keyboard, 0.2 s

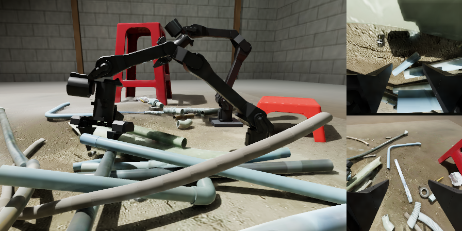R -84 -11 1058, -76 65 -2, -3 0 100, 86. L -219 231 588, -12 97 -23, 95 4 -32, 66. Camera 284, 0 22 98, 100 0 0

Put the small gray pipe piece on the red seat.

L> f12 s1 z2
